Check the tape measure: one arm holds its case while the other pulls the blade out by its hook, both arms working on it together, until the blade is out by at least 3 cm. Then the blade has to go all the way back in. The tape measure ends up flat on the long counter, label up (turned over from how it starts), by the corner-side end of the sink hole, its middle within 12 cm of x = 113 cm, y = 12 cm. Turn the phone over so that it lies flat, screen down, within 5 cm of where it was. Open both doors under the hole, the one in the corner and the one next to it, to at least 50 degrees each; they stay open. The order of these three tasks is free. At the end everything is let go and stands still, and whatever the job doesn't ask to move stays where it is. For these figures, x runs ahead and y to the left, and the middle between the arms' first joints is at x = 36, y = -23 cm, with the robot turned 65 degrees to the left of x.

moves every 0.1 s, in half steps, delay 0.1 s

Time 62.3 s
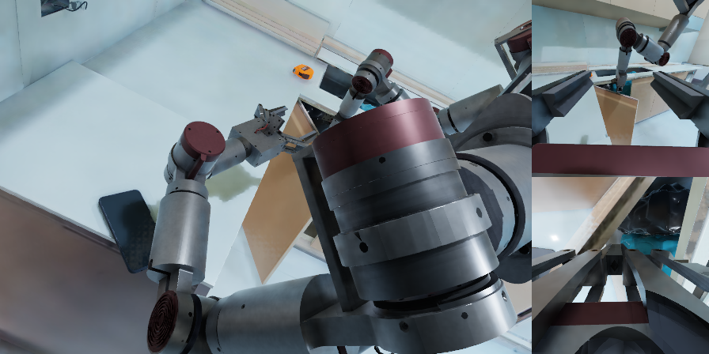C542 R622677496522589541541454579000e662616453 L566616426566502575575498434081e515613297

R472500486496504501500
R480498491
R482496493497504503500
R479496490496506501500
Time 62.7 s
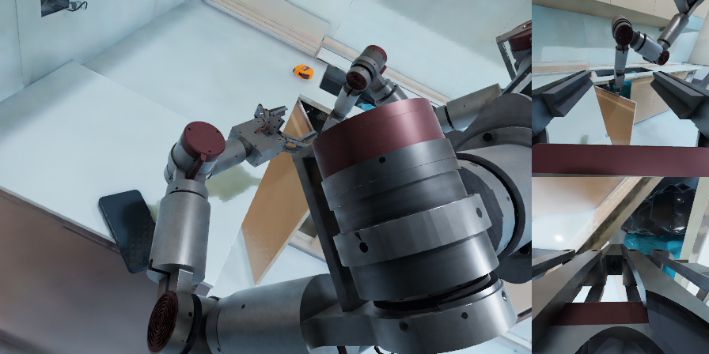C542 R618677494522590538543456579000e658614452 L566616426566502575575498434081e515613297

R476494487496504501500
R484496493
R499478499
R510460501
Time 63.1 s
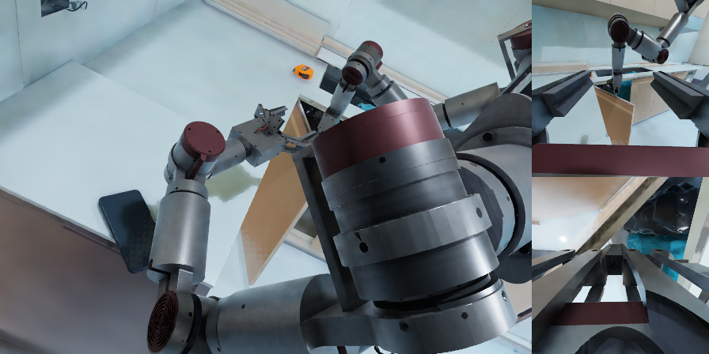C542 R615676493522591536545458579000e655613452 L566616426566502575575498434081e515613297

R513448501
R513444504
R507466504
R501488501
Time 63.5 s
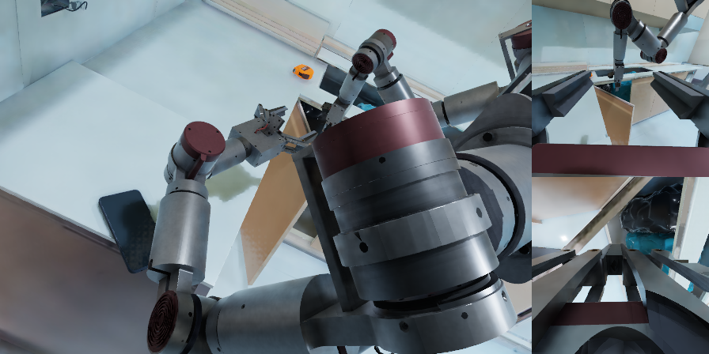C542 R616666492522591535545459579000e654612454 L566616426566502575575498434081e515613297

hold
hold
hold
R507508507501502499500e506502503
R525530523506508494500e516506507
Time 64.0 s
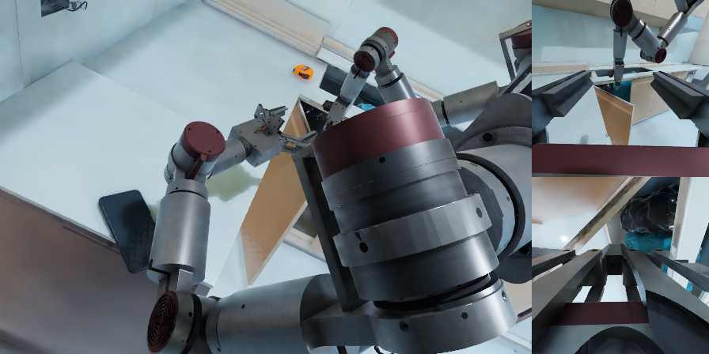C542 R617666493522591535546458578000e654613455 L566616426566502575575498434081e515613297

R554556543513514487500e528512511
R586580558520518480500e542518514
R616594571526520475500e554520517
R641600577528518472500e559518520
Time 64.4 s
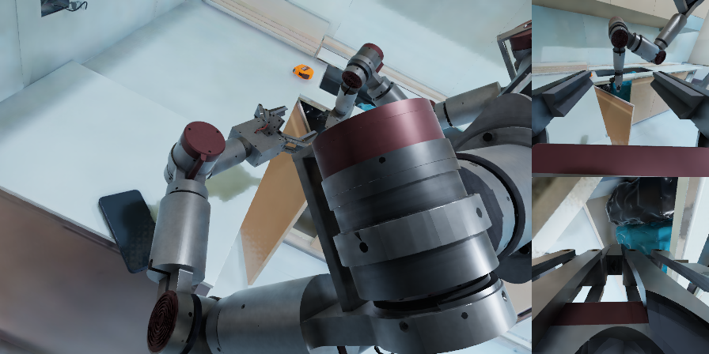C542 R629678502535584542550446568000e660615457 L566616426566502575575498434081e515613297

R661596580530516473500e565518520
R674586576528514475500e566514519
R674570567527510476500e562510517
R658550557521506479500e554506514
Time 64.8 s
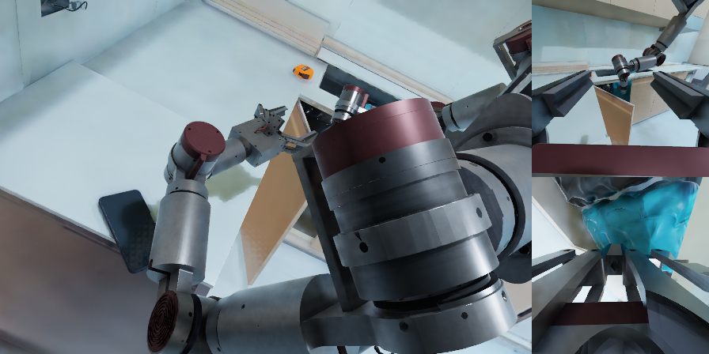C542 R665699519555563554545423545000e673618461 L566616426566502575575498434081e515613297

R627532543517504483500e541504513
R581518527510504490500e523502509
R531506511e508500503
R507500501
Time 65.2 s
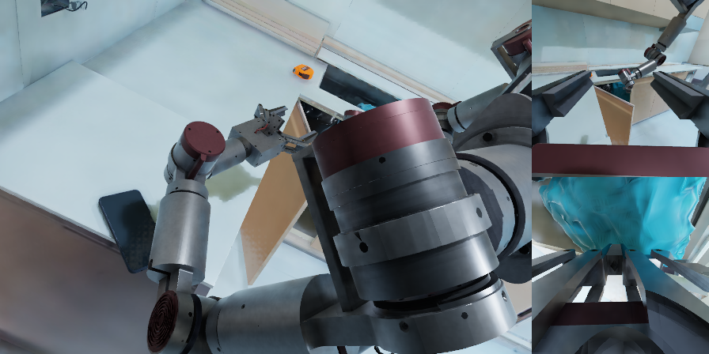C542 R683703525562554557539416538000e679619463 L566616426566502575575498434081e515613297

hold
hold
hold
R510500510
R520500517
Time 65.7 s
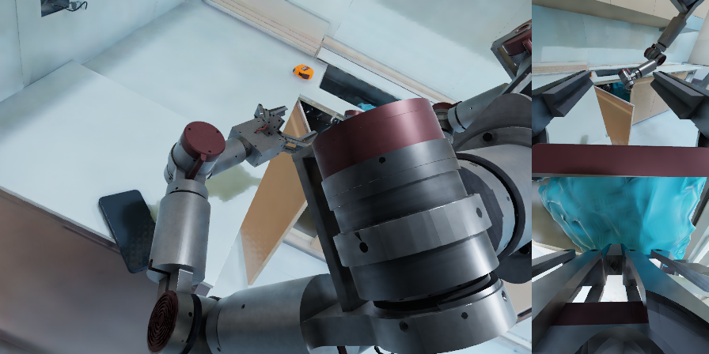C542 R684703526562554557539416538000e680619463 L566616426566502575575498434081e515613297

R524500518
R524500518
R521500518
R524498510
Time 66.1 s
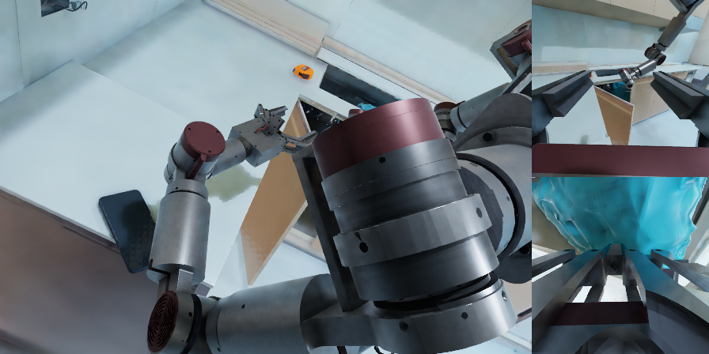C542 R688703530562554557539416537000e684618464 L566616426566502575575498434081e515613297

R525496500
R517496486
R506496475
R500496472
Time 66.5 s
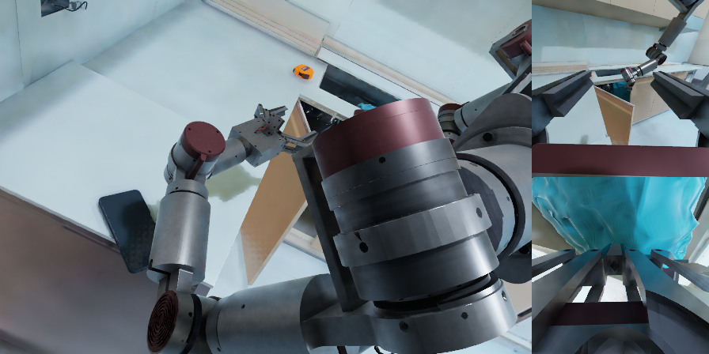C542 R691702529561554557539416538000e688618464 L566616426566502575575498434081e515613297

R497498469
R497496472499498501500
R497496472
R502496470
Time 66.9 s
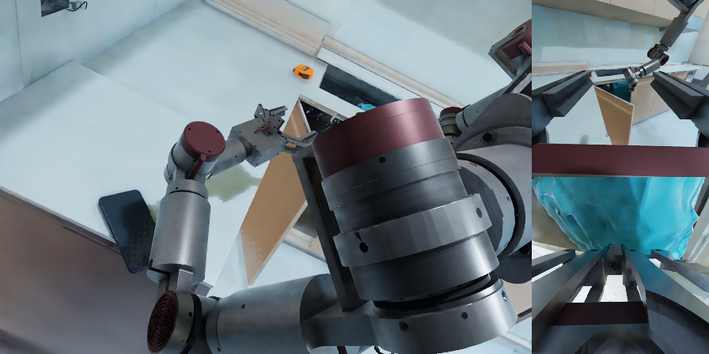C542 R690701523560555557540417538000e689619461 L566616426566502575575498434081e515613297

R499496470
R499496470
R499496470
R499494470
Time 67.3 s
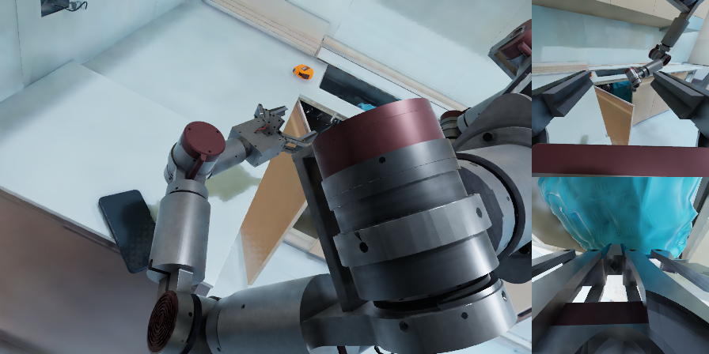C542 R689701518560556558540417539000e690619458 L566616426566502575575498434081e515613297

R500494469499500501500
R500494469
R502494470
R500494472
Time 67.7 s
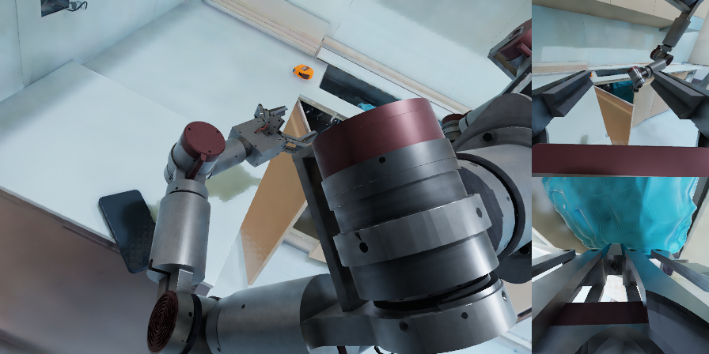C542 R689699512560556557540417539000e692620455 L566616426566502575575498434081e515613297

R500494472
R499494470
R499494470499498501500
R496494470
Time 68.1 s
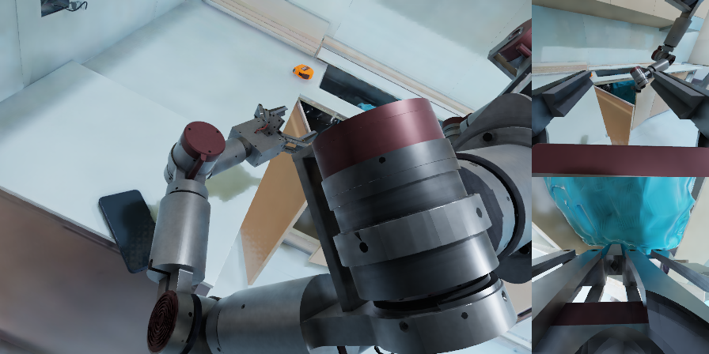C542 R689698506560556557540417539000e692620452 L566616426566502575575498434081e515613297

R499494473
R500496472
R499496470
R500494469
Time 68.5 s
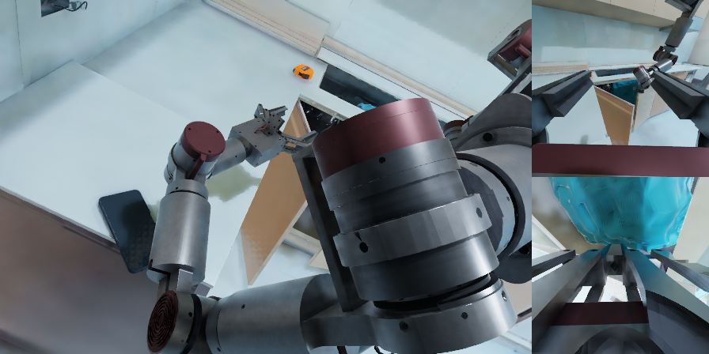C542 R689697500559556557540417540000e694620449 L566616426566502575575498434081e515613297

R500494469
R500496472499498501500
R500496472
R503496472
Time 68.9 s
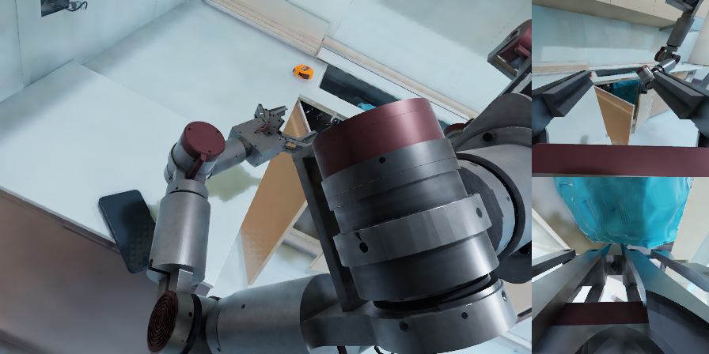C542 R688696495558557558540418540000e694620446 L566616426566502575575498434081e515613297

R503496469
R503494469499498499500
R504494470
R503496472
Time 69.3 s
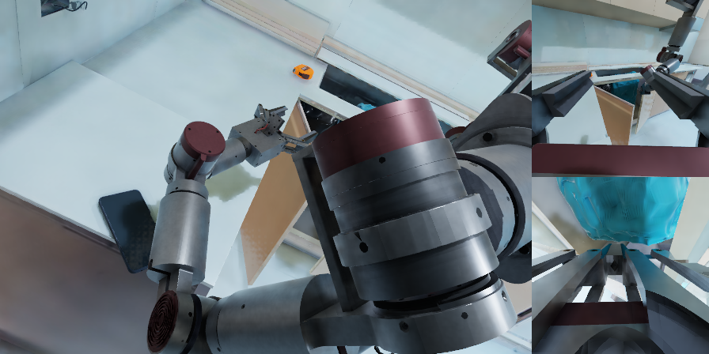C542 R689694489558557558540418541000e695619443 L566616426566502575575498434081e515613297

R503496472499498501500
R504496470
R506496469
R504496470
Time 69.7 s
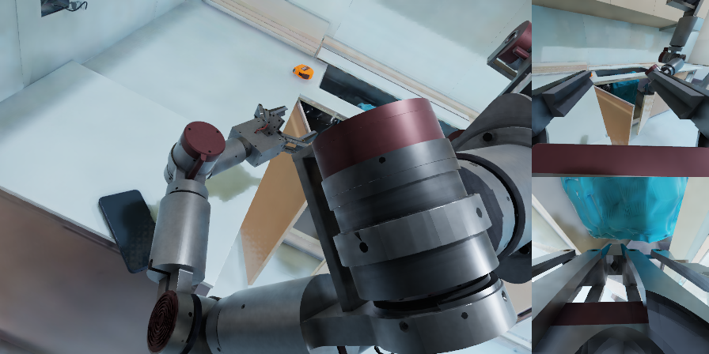C542 R690693483557558558540418542000e697619439 L566616426566502575575498434081e515613297

R503496472
R504496470499498501500
R504496470
R507496470
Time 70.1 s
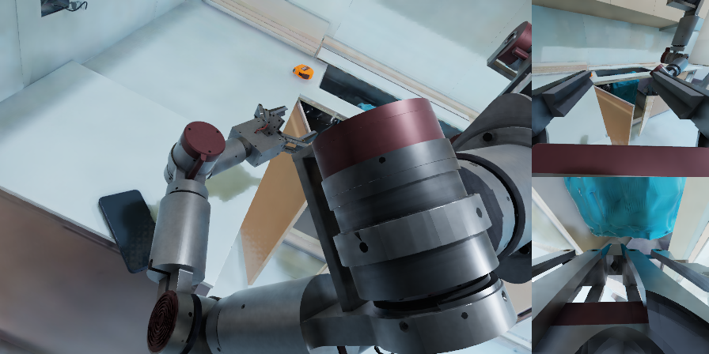C542 R690693478557558558540419542000e698618436 L566616426566502575575498434081e515613297

R506496472
R506496472500498500500
R509496472
R510494470499498501500
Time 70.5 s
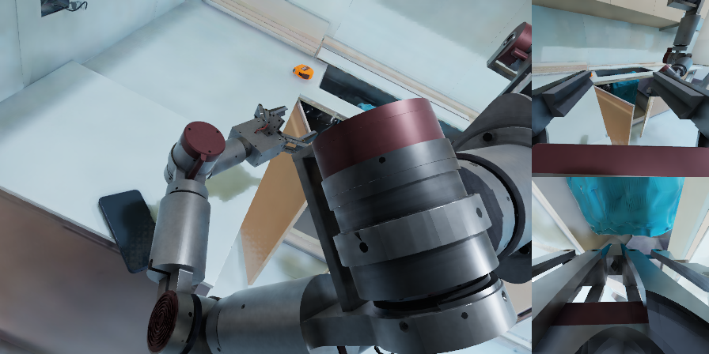C542 R692692472556558559540419543000e700617433 L566616426566502575575498434081e515613297

R510494470
R510496473
R510496473497498500500
R511496472
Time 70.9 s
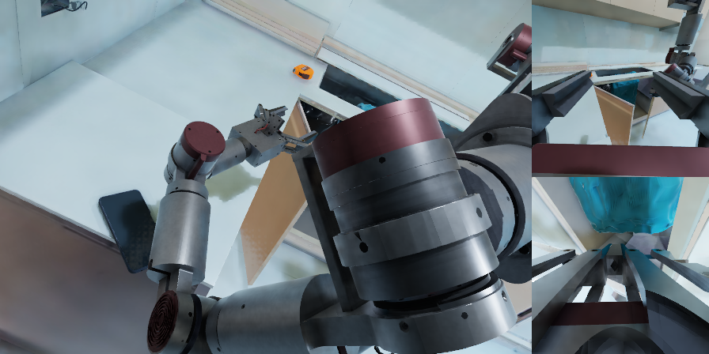C542 R693691467555559559540419544000e702616430 L566616426566502575575498434081e515613297

R511496472
R511494472
R510494473499498501500
R510496473
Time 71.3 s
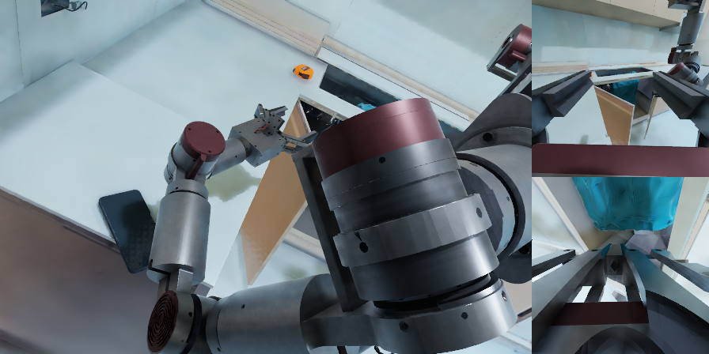C542 R695690461554560559540420545000e703615427 L566616426566502575575498434081e515613297

R513496473e507498496
R511494472e507498496
R511496472497498500500
R509496475
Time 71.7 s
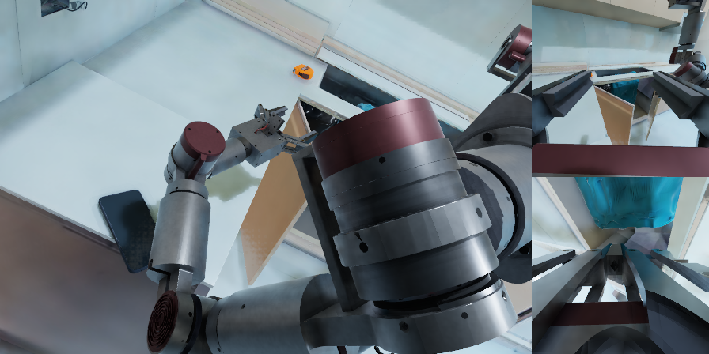C542 R697689456553561559540420545000e705614425 L566616426566502575575498434081e515613297

R513496473
R514496475499498501500
R516496473
R516496473
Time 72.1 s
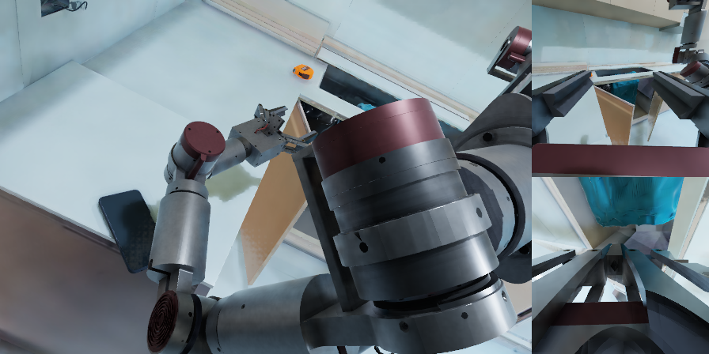C542 R700688450552561559540421547000e708612422 L566616426566502575575498434081e515613297

R514496475500498500500
R516496476
R517498475497498500500
R516498473
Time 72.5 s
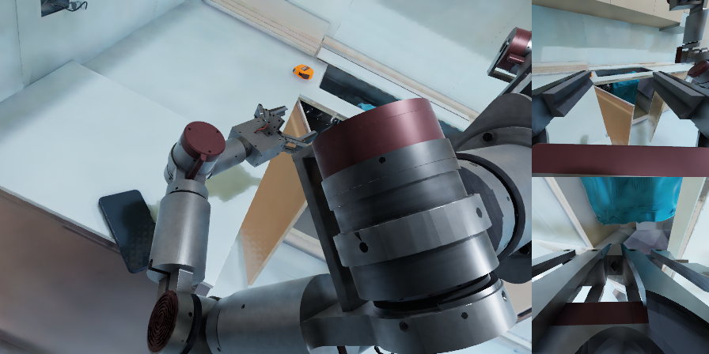C542 R703687446551562560540421547000e710611420 L566616426566502575575498434081e515613297

R517496475499498501500
R516496476
R516496476499498501500
R514496475e508496497
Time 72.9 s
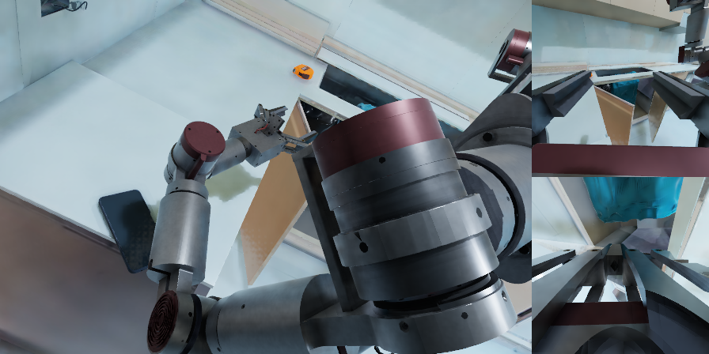C542 R706687441550563560540422548000e713609418 L566616426566502575575498434081e515613297

R517496475499498499500e507496499
R516496476499496499500
R511496480
R500482489499498501514
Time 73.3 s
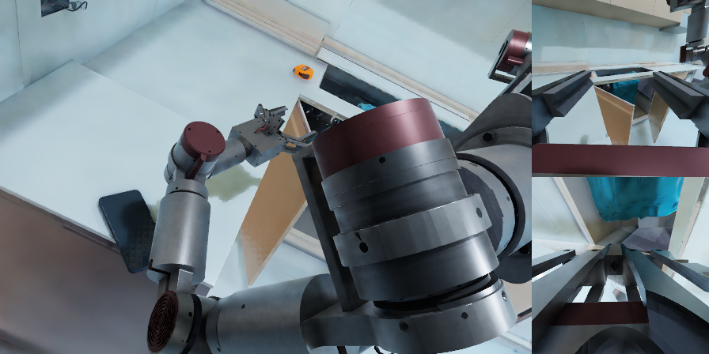C542 R709686436549563560539422549000e714608416 L566616426566502575575498434081e515613297

R490468496499498501507
R489456503500500500521
R487452507500500500515
R489450506500500500531
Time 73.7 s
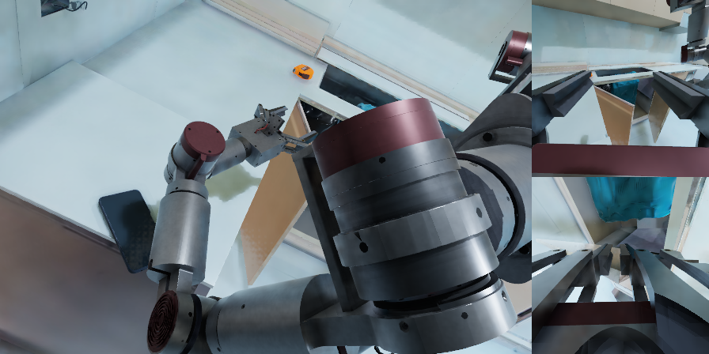C542 R707679436548564560539423550016e715607415 L566616426566502575575498434081e515613297

R492450503501502501523
R492450503501502501534e514478475
R492450503500500500523e517472466
R496450499500502500534
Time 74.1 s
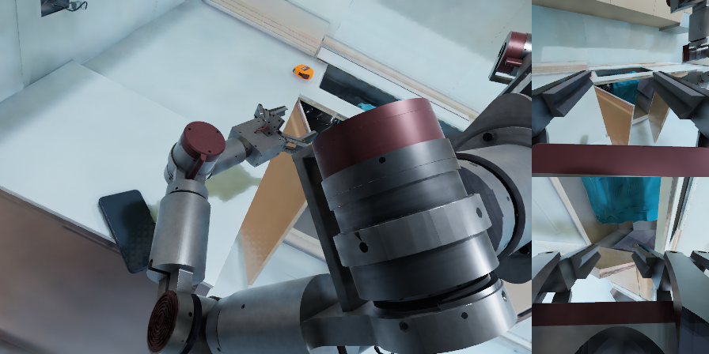C542 R705669437548563561539423550055e717605413 L566616426566502575575498434082e515613297

R494450500499502501523
R497470500499500501514e507482479
R499492499e509482480
R503500497
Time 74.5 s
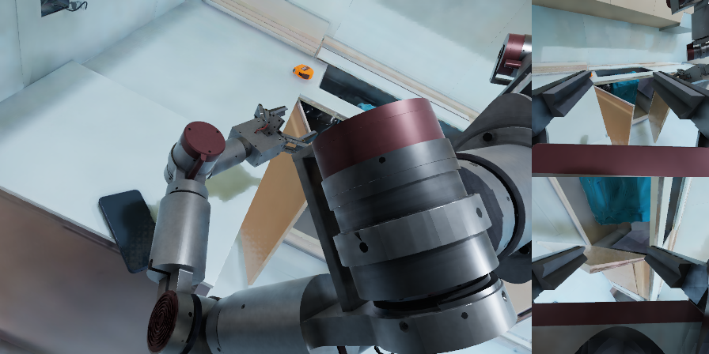C542 R704661437548564560540423550082e719602410 L566616426566502575575498434082e515613297

hold
hold
hold
L493506493496494501500
L486510483493490501500
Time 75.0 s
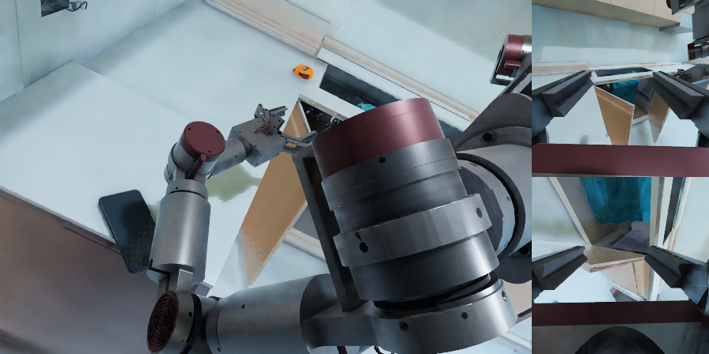C542 R704661437548564560540423551082e719601409 L566615426566502575575497434082e515613295

L483516477492488503500
L483516477490488501500
L482516476492488503500
L486512483494492503500
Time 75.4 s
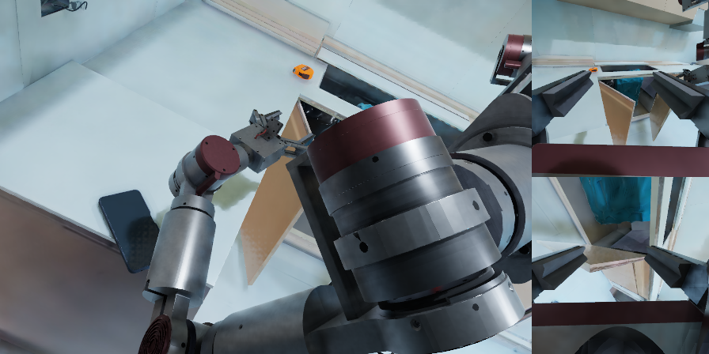C542 R704661437548564560539423551082e719601409 L562617422559507580580494441082e514612287

L487512484494490503500
L485510482494488503500
L482512476493486504500
L479512476492486503500
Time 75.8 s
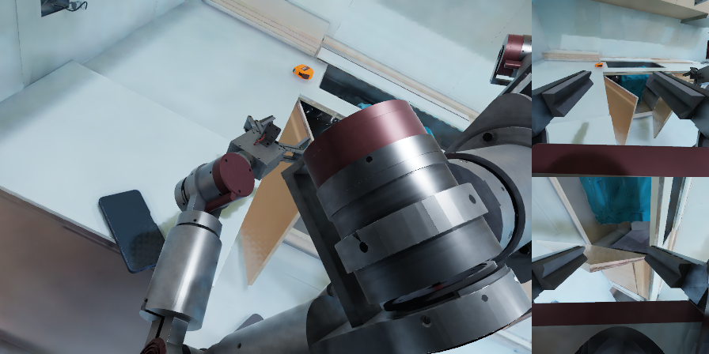C542 R704661437548564560539423551082e719601409 L559619418551512585586491449082e514611279

L482512479494488506500
L482512479496486504500
L483512477494486503500
L483512477493484504500
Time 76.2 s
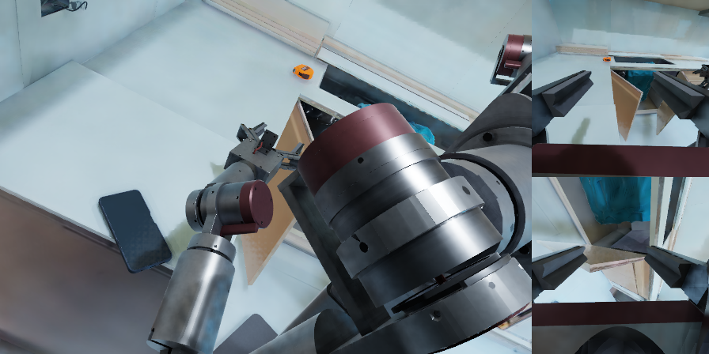C542 R704661437548564560539423551082e719601409 L555621414544517588590492457082e518611272

L482512479493484504500
L487510482494488503500
L487510482494488503500
L485510479494486503500
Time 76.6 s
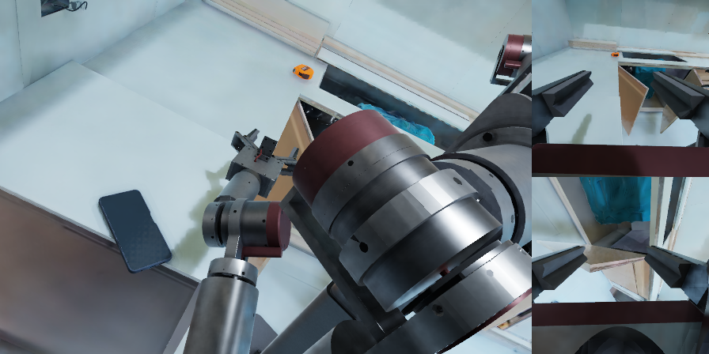C542 R704661437548564560539423551082e719601409 L552623411534522591594492467082e529613266

L485512479494484503500
L485512479493484504500
L489510480493488501500
L489508480494488500500
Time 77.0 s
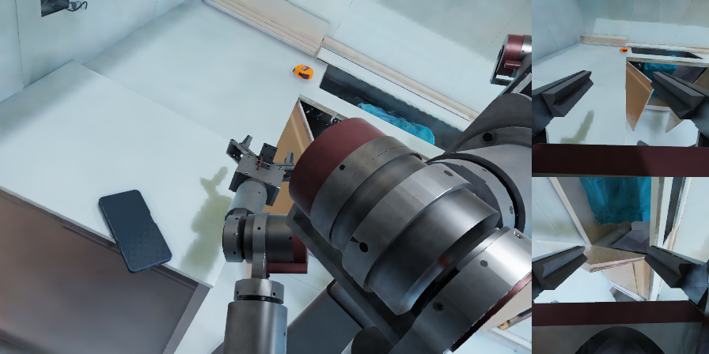C542 R704661437548564560539423551082e719601409 L548625406524527593597494477082e542613261

L485508479494486503500
L485510476494484503500
L485512476494484503500
L487510479494486503500
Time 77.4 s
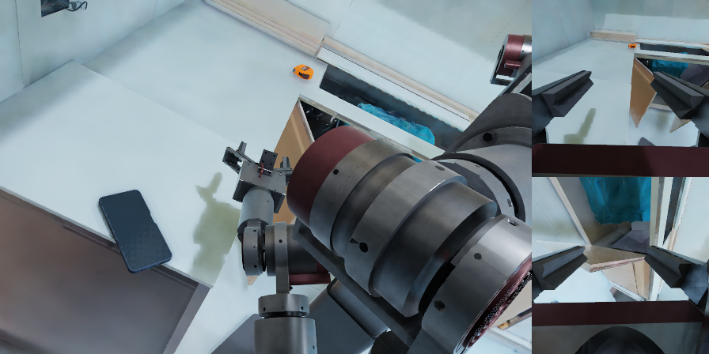C542 R704661437548564560539423551082e719601409 L545626402514531594599495487082e553611258

L487508479494488503500e535482482
L486508474496488501500e528480477
L486508474494488503500
L486510474494486503500
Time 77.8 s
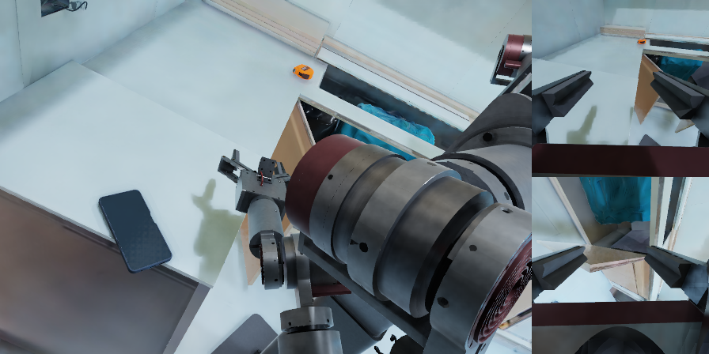C542 R704661437548564560539423551082e719601409 L541628397504534594600497497082e562607255

L486506474496486501500e533476479
L489506477494488500500e516480479
L487508476496492504500
L486508474497492503500
